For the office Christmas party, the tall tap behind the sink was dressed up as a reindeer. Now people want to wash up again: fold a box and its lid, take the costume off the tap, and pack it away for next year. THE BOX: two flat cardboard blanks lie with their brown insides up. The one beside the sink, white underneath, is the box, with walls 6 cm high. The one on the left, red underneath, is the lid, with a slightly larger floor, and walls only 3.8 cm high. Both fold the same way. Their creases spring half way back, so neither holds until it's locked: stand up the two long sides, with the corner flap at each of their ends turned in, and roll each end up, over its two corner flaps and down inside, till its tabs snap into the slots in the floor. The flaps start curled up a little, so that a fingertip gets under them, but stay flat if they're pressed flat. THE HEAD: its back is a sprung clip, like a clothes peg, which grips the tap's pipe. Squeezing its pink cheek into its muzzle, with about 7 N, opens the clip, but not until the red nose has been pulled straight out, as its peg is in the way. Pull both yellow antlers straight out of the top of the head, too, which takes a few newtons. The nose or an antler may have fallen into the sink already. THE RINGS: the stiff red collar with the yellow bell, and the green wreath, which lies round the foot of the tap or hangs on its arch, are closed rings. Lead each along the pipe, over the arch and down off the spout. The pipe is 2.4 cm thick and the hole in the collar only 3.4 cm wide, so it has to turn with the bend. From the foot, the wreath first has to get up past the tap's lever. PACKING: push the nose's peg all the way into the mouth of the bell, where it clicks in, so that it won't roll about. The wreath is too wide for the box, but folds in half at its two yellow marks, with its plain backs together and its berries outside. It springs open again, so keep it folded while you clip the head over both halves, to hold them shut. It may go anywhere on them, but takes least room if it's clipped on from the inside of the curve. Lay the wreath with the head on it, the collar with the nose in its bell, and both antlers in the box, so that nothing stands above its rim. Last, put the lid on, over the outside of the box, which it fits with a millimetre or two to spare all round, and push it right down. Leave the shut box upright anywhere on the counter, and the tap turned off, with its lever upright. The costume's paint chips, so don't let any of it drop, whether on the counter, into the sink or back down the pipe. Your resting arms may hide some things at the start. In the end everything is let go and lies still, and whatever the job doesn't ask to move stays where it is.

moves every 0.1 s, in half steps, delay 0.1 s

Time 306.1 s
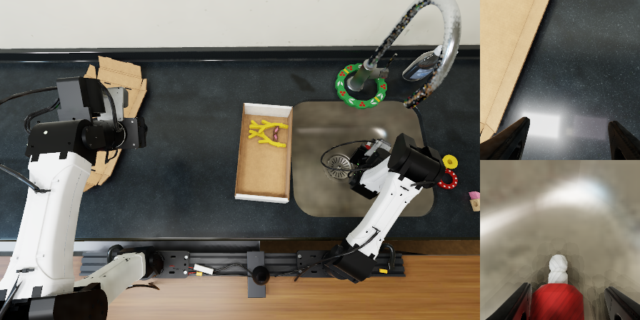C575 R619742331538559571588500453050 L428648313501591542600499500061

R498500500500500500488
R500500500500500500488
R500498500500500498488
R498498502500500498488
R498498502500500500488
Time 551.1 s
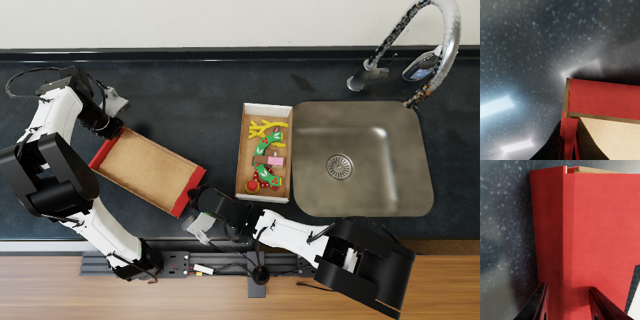C575 R460684278433565535442424529030 L396689326498600499588501453009

R472504515
R471504514
R477504512
R482504509
R484504507
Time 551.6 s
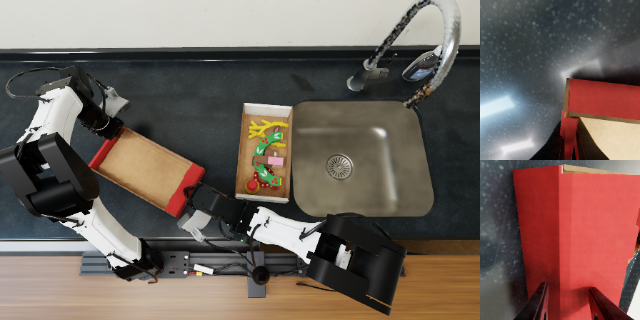C575 R458684279433565535442424529030 L396689326498600499588501453009

R484504507
R486504507
R486504507
R486504507
R486504507
R486504507
R486504507
R489504506
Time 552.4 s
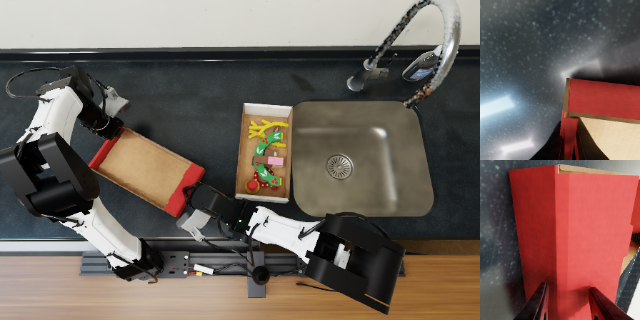C575 R456683280432565535442424529030 L396689326498600499588501453009

R495506503
R500506500
R500506500
R500506500
R500506500
R500506500
R500506500
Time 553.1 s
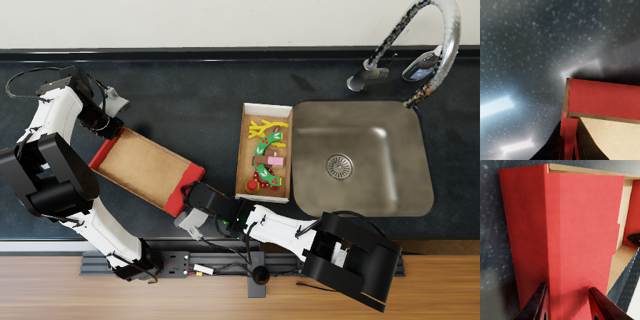C575 R456683280432565535442424529030 L396689326498600499588501453009

R502506498
R502504498
R502504498
R502504498
R500506500494500489500
R498510502490500478500
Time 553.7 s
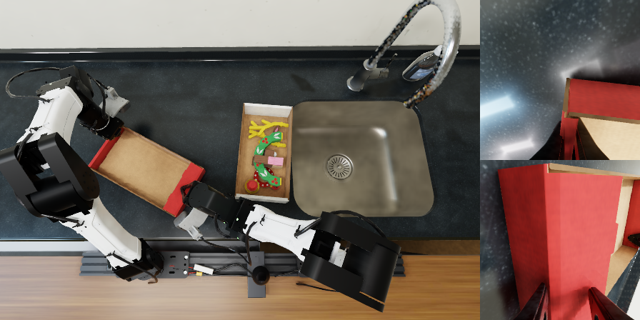C575 R456684280434567534440425530030 L396689326498600499588501453009

R493510503487500473500
R493510505485500472500
R493510503486500471500
R493510503484500468500
R493512503484502468500
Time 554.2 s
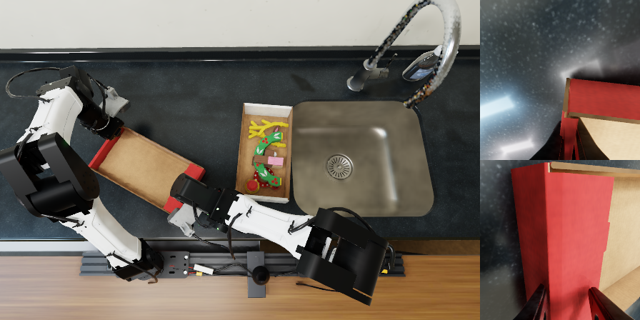C575 R455685280450583526426444537030 L396689326498600499588501453009

R493512503484502468500
R495514503482502468500
R498514502482502468500
R498516502482502468500
R498518502482502468500
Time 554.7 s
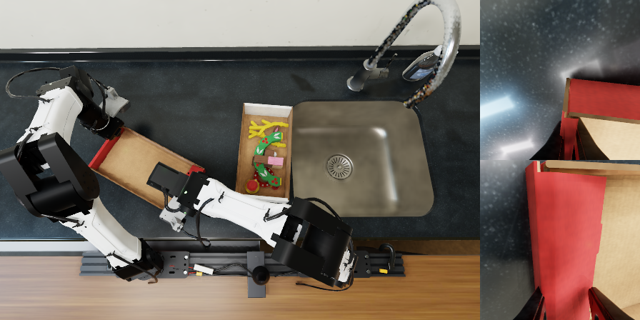C575 R455687280475596514414471542030 L396689326498600499588501453009

R500518500485502472492
R500516498487502475492
R502512498486502477490
R500512500486502477494
R500510500493502486489
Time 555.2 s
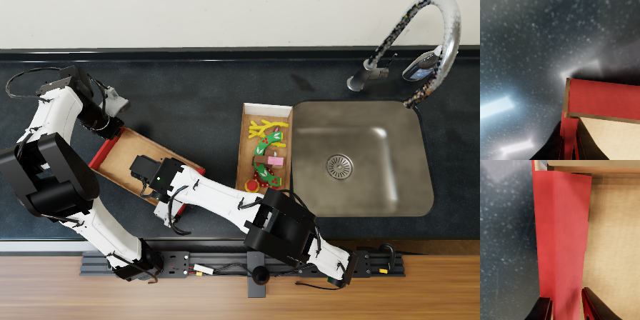C575 R456688280499600502410498544019 L396689326498600499588501453009

R498510500497502495491
R502508498500502500485
R502508498500502500487
R501508496500498500492
R501508496500498500493
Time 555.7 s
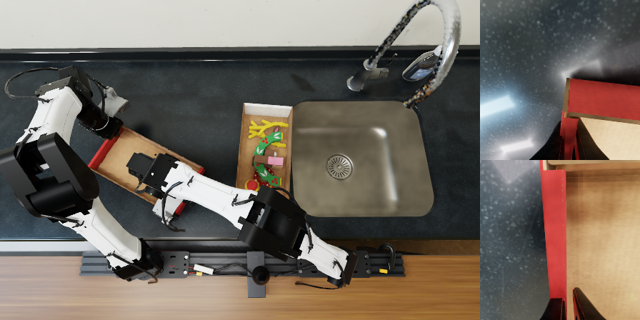C575 R457689280502600501411501546008 L396689326497600499589502454009

R501508494500498500493
R501508494
R501508496
R501508494
R501508494
R501508494
R501508496
R501508494
R501508494
R501508494
R501508494
R501508494
R501508496
R503508496 L502500500498500500514
R503508496
R503508496
R503508496 L496500509504500503489
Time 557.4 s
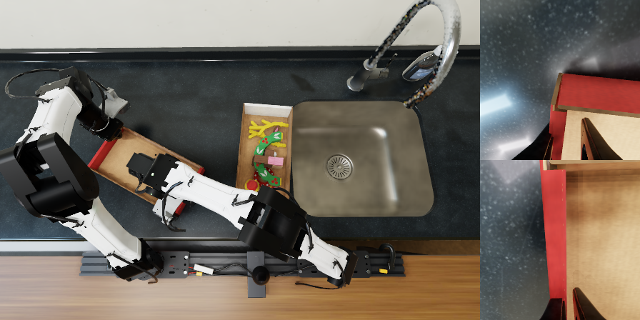C575 R457689280501600501411501546008 L396689325499600497589500454021

R503508496 L496500509504500503489
R503508496 L498500508502500502494
R503508496 L503500507
R503508496 L503500507
R503508496 L503500507
R503508496 L503500507502500500509
R503508496 L503500507502500500509
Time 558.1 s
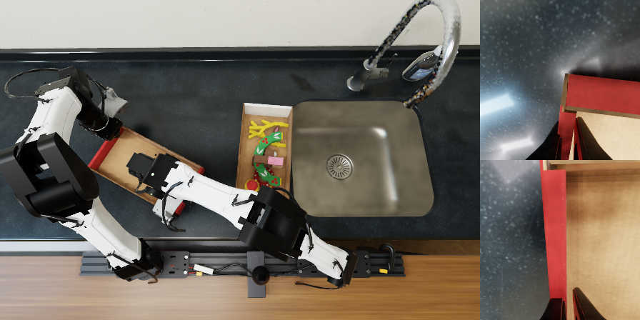C575 R457689280501600501411501546008 L395689325497600498589501454013

R503508496 L501500506502500500505
R503508496 L499500506
R503508496 L497500504
R503508496 L497500504
R503508496 L497470504
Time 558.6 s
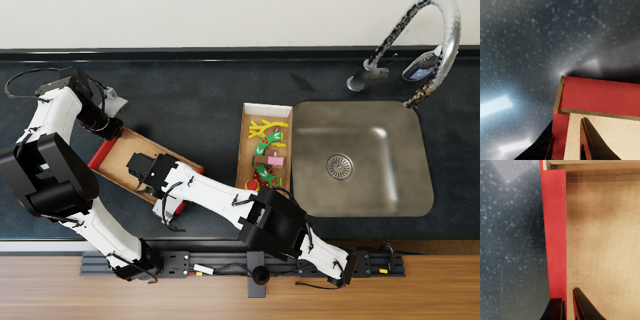C575 R457689280501600501411501546008 L396689326498600498589501454019

R503508496 L497440504
R503508496 L494414507
R503508496 L496432509505500505500
R505508497 L494426511507498504500
R505508497 L494420509507498504500
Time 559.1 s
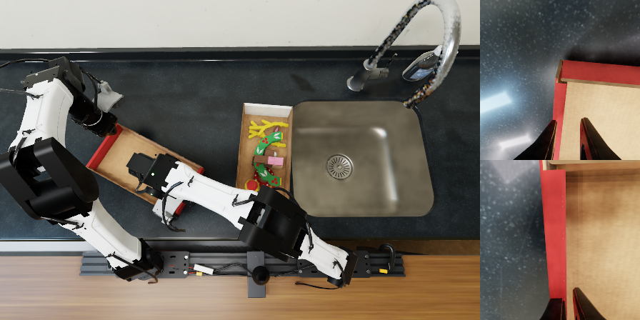C575 R456689280501600501411500546008 L396679324499600495589499454020

R505508495 L491410513509498504500
R505508495 L482406509514492503507
R505508495 L473404501516486499507
R505508497 L470416496517484497500
R505508497 L457426483522474494507
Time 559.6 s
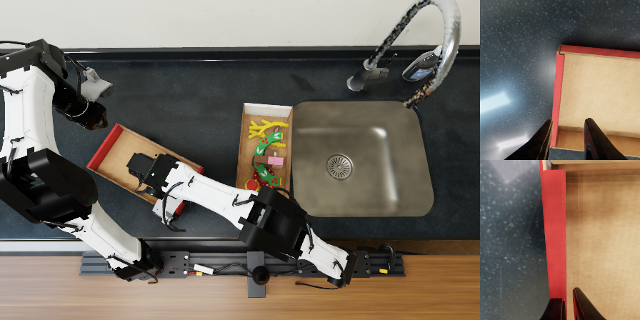C575 R456689280501600501411500546008 L396662324502600498589498455026

R505508497 L451436471524468491507
R504478503498500502493 L454448464525466487509
R500450508497502504493 L461460461523466486506
R498428512496502507493 L475478464517472485500
R487426542497508524493 L474484466520470484507
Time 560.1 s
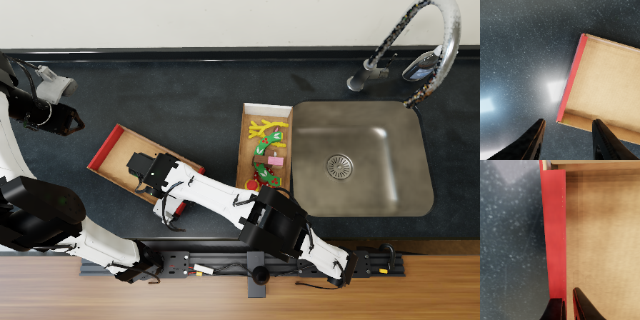C575 R457686280502600499411502546008 L387650316508599515596496474038

R480436567497512536493 L472482459524466482507
R487444585497516544493 L480476457527464479510
R490444588499514547493 L490470457529464477507
R500442578499512547493 L516472473528470471510
R504440572499510545493 L535474481525474466507
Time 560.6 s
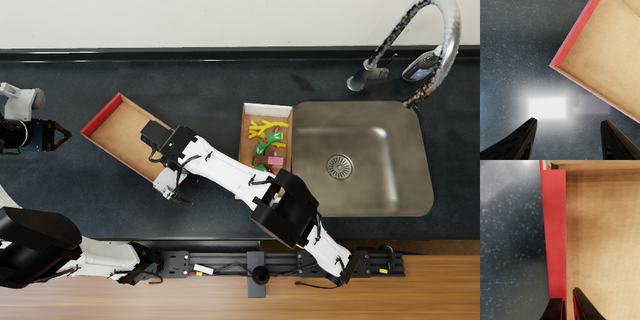C575 R454684296480598500418484555008 L384645308514594531599488492052

R505444544497504532493 L532486494518482473500
R506440542499502533493 L546488505514488470507
R506438548503502535493 L563488513511492466507
R507436544505502534493 L563490513509494467500
R519432555507504536493 L571490513506498462507
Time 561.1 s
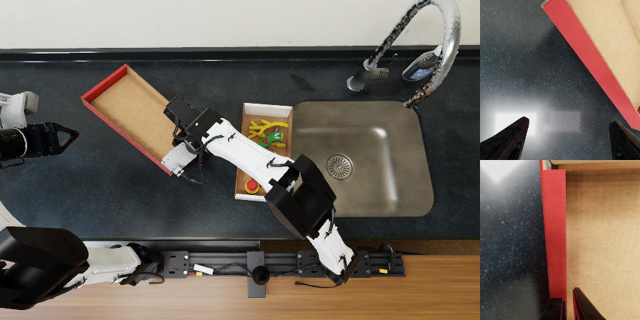C575 R456683309460592501427468560008 L393641307527586543596471498063

R520428559510504539493 L579492512504500460507
R517430546507502534493 L565498511503500466500
R512438523504500521493 L561500512506498462507
R500444500503498513493 L561502511505498456507
R495448493504498511493 L559506510508496451510
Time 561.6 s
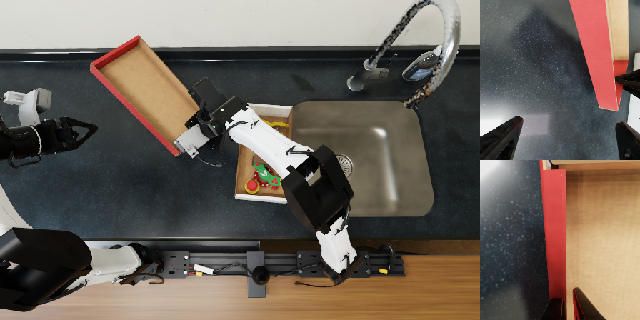C575 R460680320446584506436455562008 L405639309546577545587451496074

R495448493504498509493 L553508511509496449507
R495448495504498509493 L548512516511494447510
R495446495504498509493 L540512523514492450507
R495446495504498509493 L527510518510492461500
R495448497504498509493 L525510515506494471507
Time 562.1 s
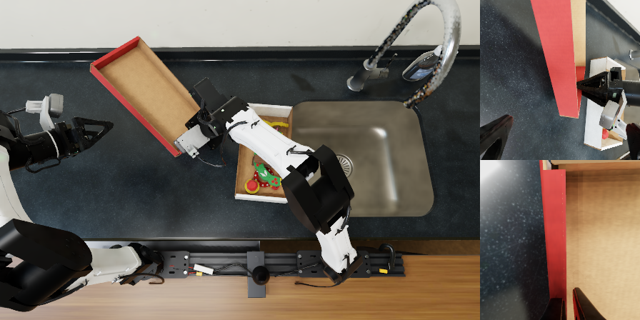C575 R460680320446584505436454562008 L414641310565557550569428494088

R496448497507498507493 L521510517504496480506
R496448497507498507493 L521514515499496484500
R496448497507498507493 L520512512498498487500
R496448497505500507493 L518512510498498489500
R496448497505500507493 L519512508500498490500
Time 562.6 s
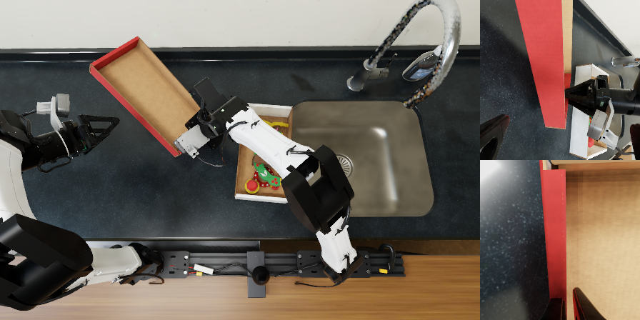C575 R460680320446584505436454561008 L418643313569549553561421493094

R496448497505500507493 L519512508500496490500
R496448497505500507493 L515510505498498491500
R496448497505500507493 L512506500497498493500
R496452497505500507493 L506506499
R496468499503500507493 L504506499
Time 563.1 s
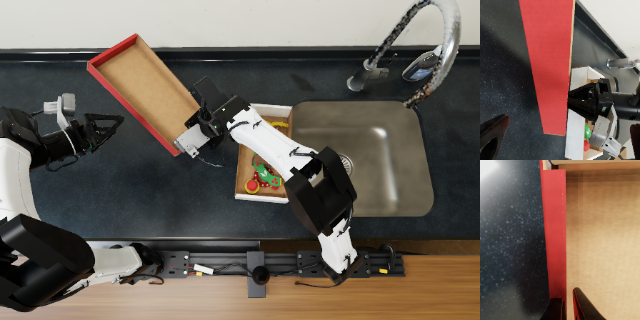C575 R460676320444583506436452561008 L420644315570547554559419493094

R498486500 L504506501
L504506501
L504506501
L504506501
L504506501
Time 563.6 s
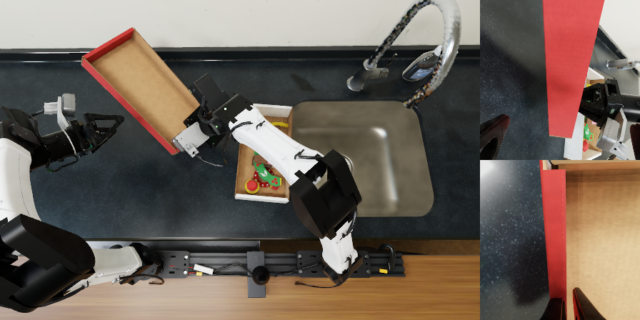C575 R459673319443582507437450560008 L420644315570546554559419494094

L504504499
hold
hold
hold
hold
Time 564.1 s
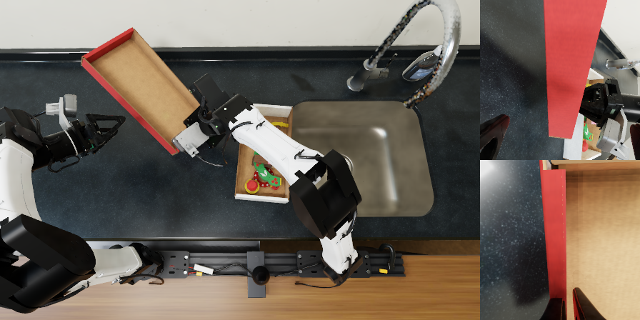C575 R459673319442581507437450560008 L421644315570546554558419494094

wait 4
L514512513
L527522526
L537526530493498496500
L534524523487496495500
L525522519487494495500
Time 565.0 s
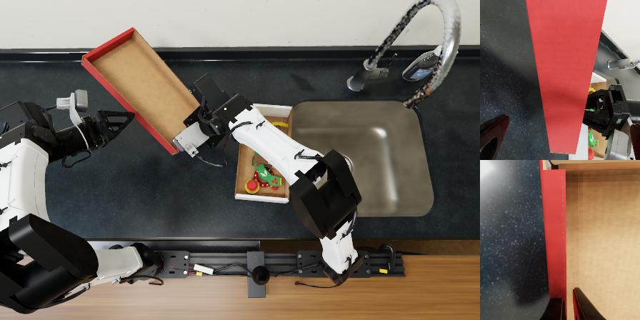C575 R459673319442581507437451560008 L425647319571545555559420489094

L512518511488494498500
L507518507488494500500
L504518509490496500500
L506518511493496503500
L506520511493496503500
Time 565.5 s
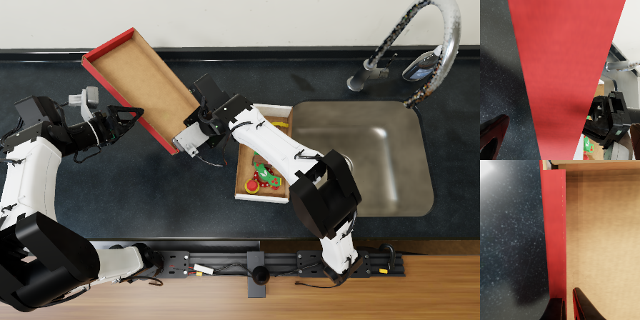C575 R459673319442581507437451560008 L430649323571545554558419491094

L506522509491496502500
L506520509491496502500
L504520509491496502500
L499518506491496502500
L495516503493496503500
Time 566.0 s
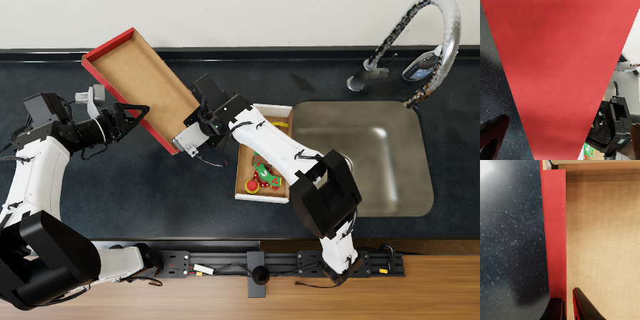C575 R459673319442581507437451560008 L432650324571545554558419492094

L493516503495496503500
L494514501495496503500
L494514501493498503500
L494512501495498503500
L493510503
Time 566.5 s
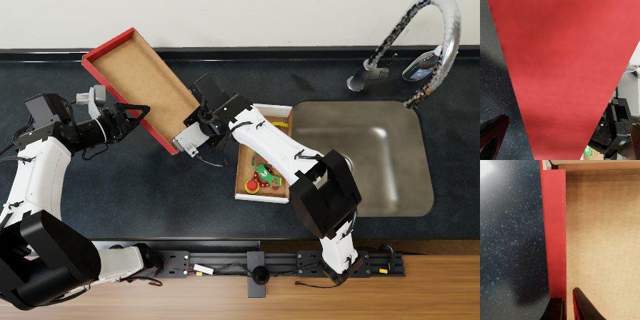C575 R459673319442581507437451560008 L432651324571545554557418493094

L493510503
L493510503
L493510503
L493510503
L493510503
L495508503
L496506501
L498506502
L498504502
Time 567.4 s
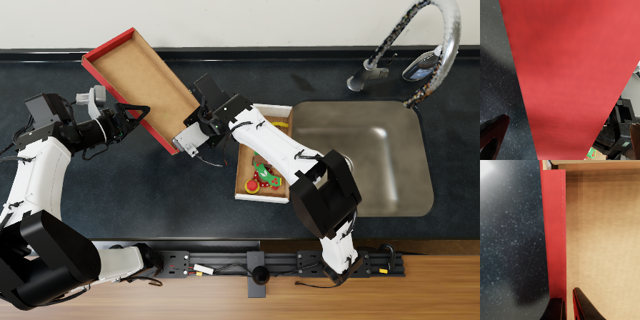C575 R459673319442581507437451560008 L432652324570547554558419495094

L498504502
L498504502
L498504502
L498504502
L498504502
L497504504
L497502504
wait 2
L497498504
L497498504502500500495
L497498504502500500495
L497498504502500500490
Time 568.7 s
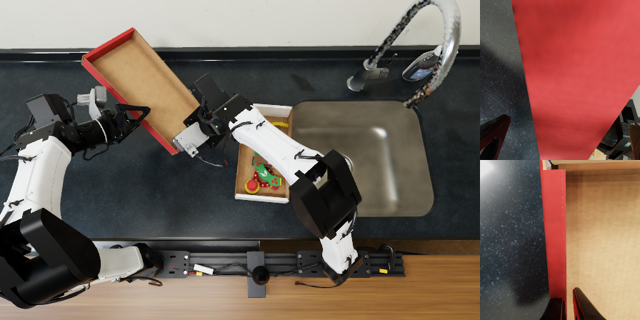C575 R459673319442581507437451560008 L431652324570547553558419496089

L497498504502500500490
L497496504502500500490
L498496502502500500490
L498496502502500500490
L500496502502500500490
